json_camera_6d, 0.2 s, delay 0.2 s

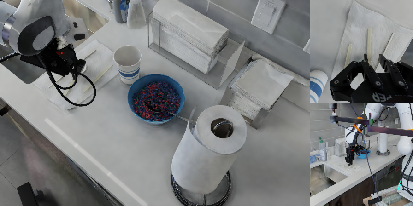R -280 -96 977, -3 51 86, -92 -35 18, 36. Camera 825, 1 -52 -85
{"arm": {"position": [-0.280, -0.096, 0.977], "rotation": [-0.387, 0.785, -0.484, -0.921, -0.346, 0.176], "gripper": 0.036}}

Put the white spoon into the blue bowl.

{"arm": {"position": [-0.275, -0.085, 0.992], "rotation": [-0.373, 0.791, -0.485, -0.928, -0.319, 0.194], "gripper": 0.036}}
